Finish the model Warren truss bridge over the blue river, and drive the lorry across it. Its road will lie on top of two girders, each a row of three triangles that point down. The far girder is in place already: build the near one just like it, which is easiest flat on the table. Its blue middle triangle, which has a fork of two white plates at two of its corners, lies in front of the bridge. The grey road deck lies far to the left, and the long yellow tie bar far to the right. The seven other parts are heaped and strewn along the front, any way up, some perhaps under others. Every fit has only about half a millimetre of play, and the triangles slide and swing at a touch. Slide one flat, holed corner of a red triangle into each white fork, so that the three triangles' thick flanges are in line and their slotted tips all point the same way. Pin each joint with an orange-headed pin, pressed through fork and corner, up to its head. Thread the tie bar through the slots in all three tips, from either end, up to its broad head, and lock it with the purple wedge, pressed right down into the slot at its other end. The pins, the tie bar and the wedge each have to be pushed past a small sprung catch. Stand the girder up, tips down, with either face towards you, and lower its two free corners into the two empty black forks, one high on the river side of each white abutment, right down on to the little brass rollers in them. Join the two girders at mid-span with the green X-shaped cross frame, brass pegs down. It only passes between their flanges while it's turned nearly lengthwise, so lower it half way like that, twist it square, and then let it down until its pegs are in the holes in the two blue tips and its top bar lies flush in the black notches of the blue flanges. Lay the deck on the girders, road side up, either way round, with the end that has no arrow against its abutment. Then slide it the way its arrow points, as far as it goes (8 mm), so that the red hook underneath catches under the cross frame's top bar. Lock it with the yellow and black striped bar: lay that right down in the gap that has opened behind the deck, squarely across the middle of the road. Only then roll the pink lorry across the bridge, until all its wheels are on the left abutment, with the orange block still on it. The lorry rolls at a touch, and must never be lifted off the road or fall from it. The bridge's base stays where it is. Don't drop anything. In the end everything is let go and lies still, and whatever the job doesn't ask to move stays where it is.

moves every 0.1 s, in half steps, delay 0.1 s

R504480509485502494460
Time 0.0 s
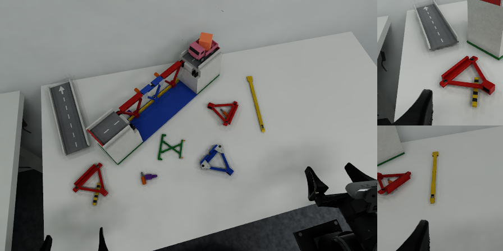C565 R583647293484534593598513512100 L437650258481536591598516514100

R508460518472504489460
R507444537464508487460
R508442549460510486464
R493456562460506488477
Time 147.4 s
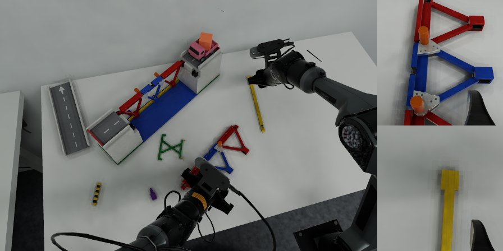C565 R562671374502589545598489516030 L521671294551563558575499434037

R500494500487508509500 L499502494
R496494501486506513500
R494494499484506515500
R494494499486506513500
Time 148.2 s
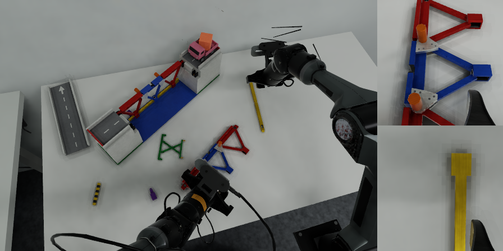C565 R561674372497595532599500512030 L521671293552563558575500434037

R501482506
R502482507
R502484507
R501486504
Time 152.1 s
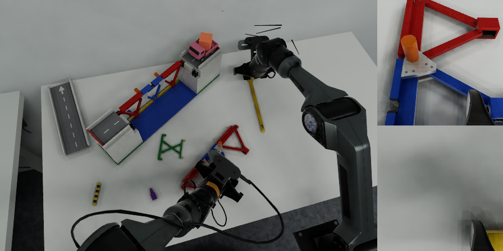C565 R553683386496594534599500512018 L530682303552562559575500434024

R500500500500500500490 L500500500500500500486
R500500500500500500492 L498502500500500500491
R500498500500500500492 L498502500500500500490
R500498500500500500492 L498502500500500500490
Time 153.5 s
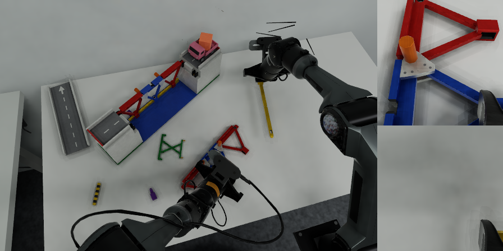C565 R562676377500595531600500500017 L530682303552562559575500434020

R553492478502546500490
R553492476502548500490
R554494474502548500490
R554494472504548501490
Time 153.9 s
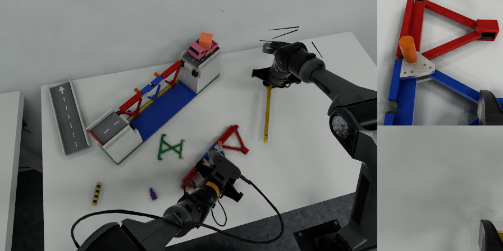C565 R569677373508595530597499477017 L530682303552562559575500434020

R552494472504546501490
R553494470504546501490
R551494469506546501490
R548494471506544499490
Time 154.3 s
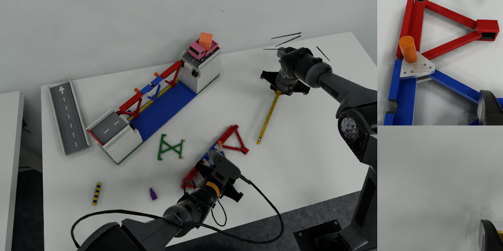C565 R576677367516595527588499453017 L530682303552562559575500434020

R538494480504534499490
R525502483504524499490
R514506485504516501490
R510510486502512500490
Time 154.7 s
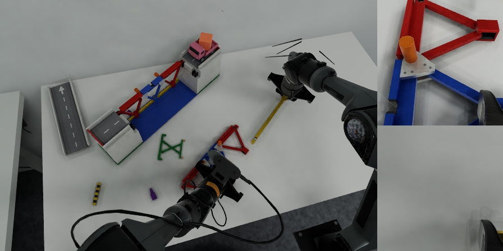C565 R581678363521594526579499438017 L530682303552562559575500434020

R506504491502508500490
R501504494
R499506496
R499508496
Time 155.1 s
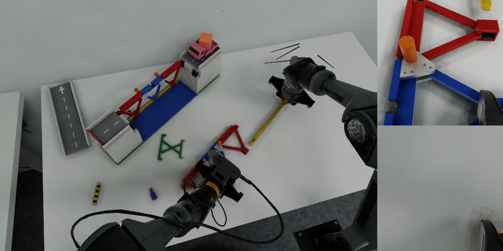C565 R582681361522594525576499435017 L530682303552562559575500434020

R499510496
R497510495
R497506497
R499504498
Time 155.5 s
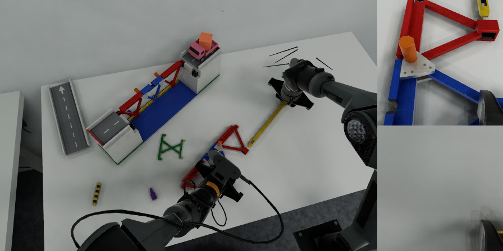C565 R582682361522594526576500435017 L530682303552562559575500434020

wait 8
R502496500
R506492501
R502492500
R497492497
R495492497
R495492495
R497492495
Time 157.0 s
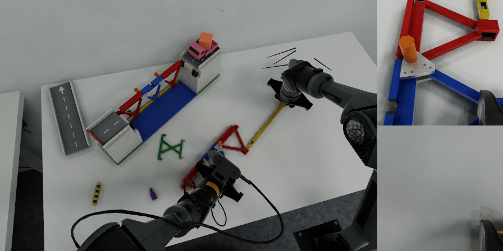C565 R581682360522594526576500435017 L530682303552562559575500434020

R499492496
R500490498
R502490500
R502490500
R502490500
R502490500
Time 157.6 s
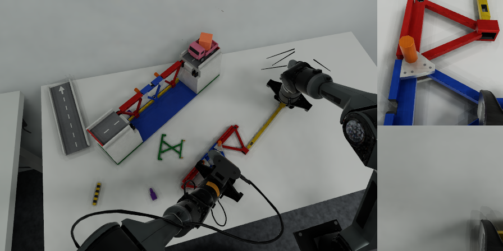C565 R581682360522594526576500435017 L530682303552562559575500434020

R500494500
hold
hold
hold
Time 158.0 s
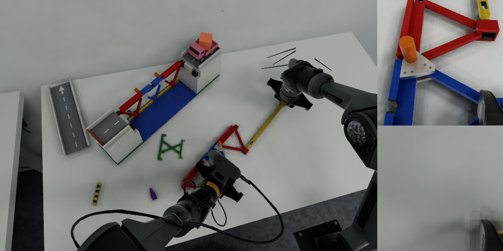C565 R581681360522594526576500435017 L530682303552562559575500434020

R499498498
R496498493
R492498490
R491500485
R489502485
R489502485
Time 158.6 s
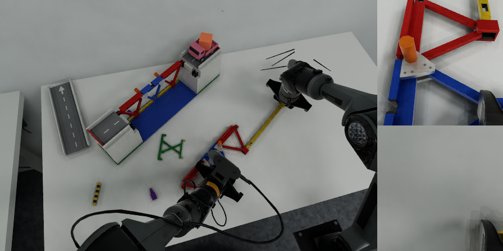C565 R579681358522594526576500435017 L530682303552562559575500434020

R489502487
R487502486
R482502483
R477502478
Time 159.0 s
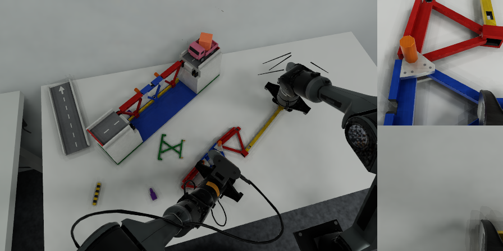C565 R578681356523594526576499435017 L530682303552562559575500434020

R473500477
R473500477
R471502476
R463506468
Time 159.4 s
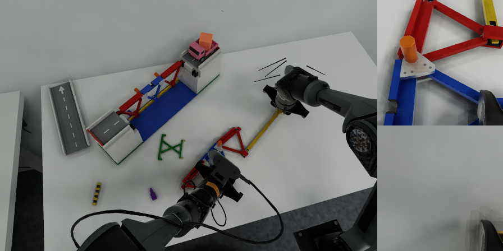C565 R577680353525593527575499434017 L530682303552562559575500434020

R457508465
R455512464497496505490
R452514461495496505490 L504498501
R453518464492496506490 L506498501
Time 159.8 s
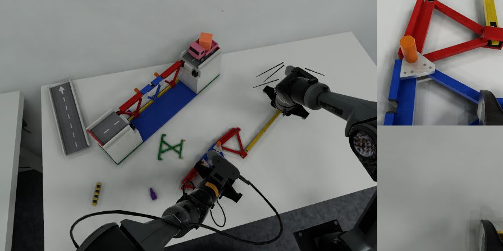C565 R576679352526592530575501433017 L529682303552562559575500434020

R450520461492496506490 L505498503
R448520458490496506490 L507498504
R443522455490496506490 L507498504
R442524453490494506490 L507498504
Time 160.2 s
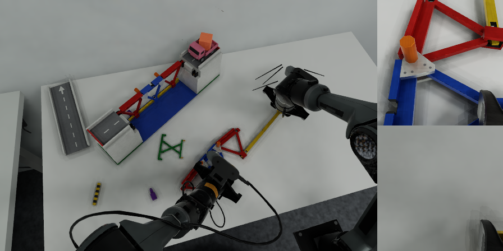C565 R576678352526591531575501433017 L529682302552562559575500434020

R444524453490496508490 L509498504
R445526456488496507490 L511498505
R445526458488496507490 L511498507
R445528456488496507490 L511498507
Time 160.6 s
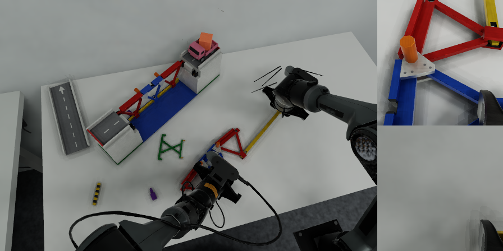C565 R576677351527591532575501433017 L529682302552562559575500434020

R445528456487496509490 L511498507
R447528456487496509490 L511498507
R447528456488494507490 L511498507
R447528456488496507490 L511498505
R445528456487496509490 L511498505
R445528458487496509490 L511498507
R447528458488496507490 L511498507
R447528456487496509490 L511498507
R447528456487496509490 L511498507
R500500500500500500490 L511498507
L511498507
R493506494 L511498507
R494506492 L511498507
R492506492 L509498504
R492506492 L509498504
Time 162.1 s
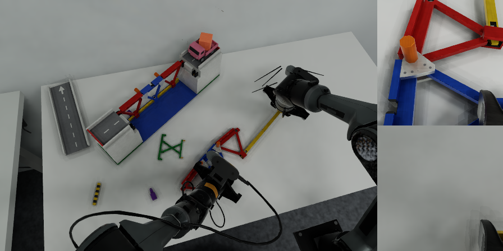C565 R576677352527591532574501433017 L529682302552562559575500434020

R492506492 L509498504
R497506497 L509498504
R503506505 L509498504
R506508510 L509498504
R509508515 L507498504
R510510517495498503490 L506498501
R512512519493498502490
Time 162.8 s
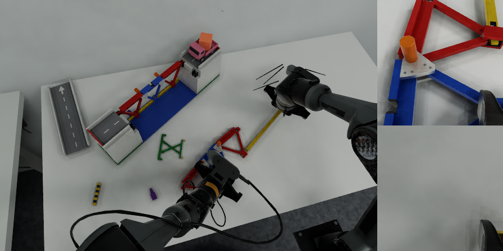C565 R577677352527591531574501433017 L529682303552562559575500434020

R513512522493498502490
R515512524495500503490
R517510525495500503490
R520508526
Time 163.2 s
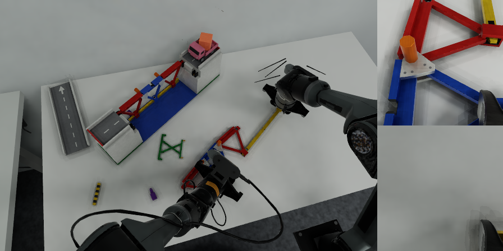C565 R576680354523593528576501435017 L530682303552562559575500434020

R523508524496500501490
R523506524496500501490
R521504522
R520504519498502501490
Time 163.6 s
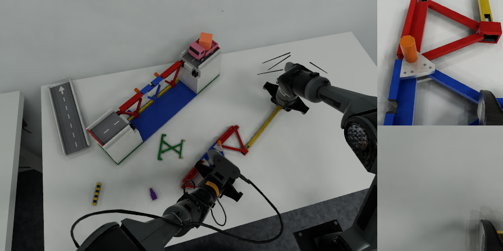C565 R577681357522594526576500435017 L530682303552562559575500434020

R521506522498502501490
R522504520
R519502515
R518500513
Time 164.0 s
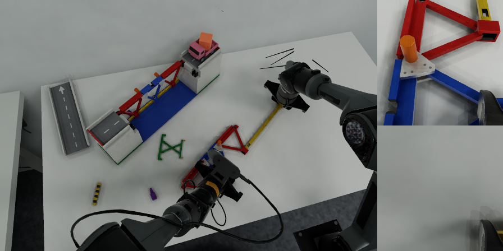C565 R578682358520595524576500435017 L530682303552562559575500434020

R516500510
R516500510
R516498510
R515498508
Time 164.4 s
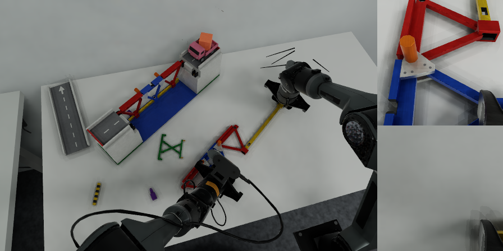C565 R579682359520595524576500435017 L530682303552562559575500434020

R509500506
R503500503
hold
hold
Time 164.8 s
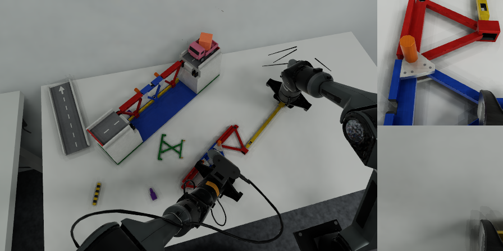C565 R580682360521595524576500435017 L530682303552562559575500434020

hold
R502494500
R503490503502498499490
R500492498
R495492495
R492494490
R487496486
R483496484
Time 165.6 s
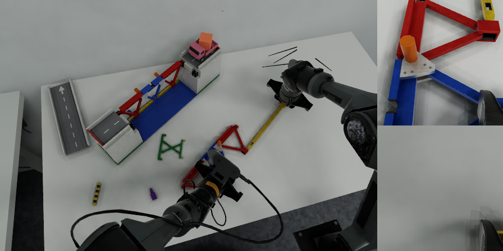C565 R581682359522595524576499435017 L530682303552562559575500434020

R480496483
R477496478
R473496475
R469496474
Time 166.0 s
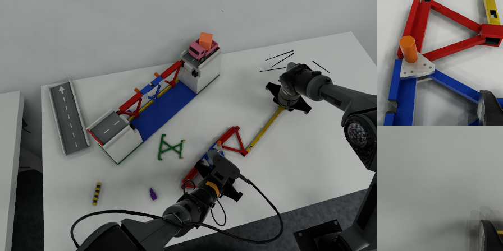C565 R579682356523595523576498435017 L530682303552562559575500434020

R469498476
R469498476
R467498473
R466500471
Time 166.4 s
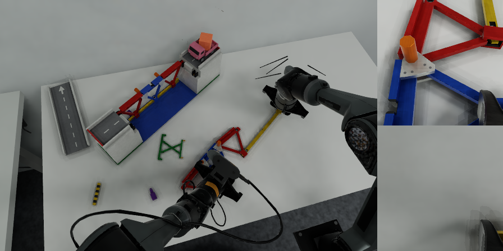C565 R576681353523594525575499434017 L529682303552562559575500434020

R464502469
R461506466
R463510468497496505490
R459512465495496505490 L503500503
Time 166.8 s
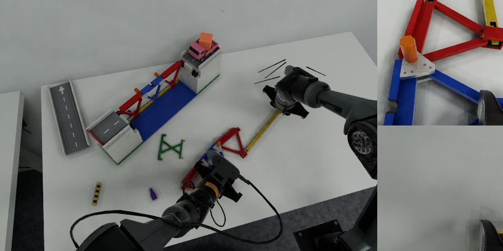C565 R576680353524593528575500434017 L529682303552562559575500434020

R454514460493496504490 L503500503
R451514457493496504490 L503500503
R449516455493496504490 L503500505
R451518455492496506490 L505500505
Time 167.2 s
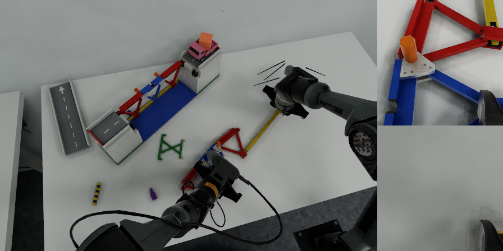C565 R576679352525592529575501434017 L529682303552562559575500434020

R453518457490496506490 L505500505
R453520457490496506490 L505500505
R453520457490496506490 L505500505
R453520457490496506490 L505500505
R453520457490496506490 L505500505
R453522457490496508490 L505500505
R453522457490496508490 L505500505
R452522459490496506490 L505500505
R453522457490496506490 L505500505
R453522457490496508490 L505500505
R453522457490496508490 L505500505
R452522459490496506490 L505500505
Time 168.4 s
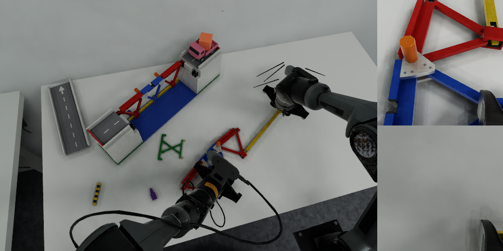C565 R576678352525592530575501434017 L529682303552562559575500434020

R500500500500500500490 L505500505
L505500505
R495502497 L505500505
R493502494 L505500505
R493502494 L505500505
R491504494 L503500505
R491504494
R491504494
R491504494
R498504500
R504502507
R507504512
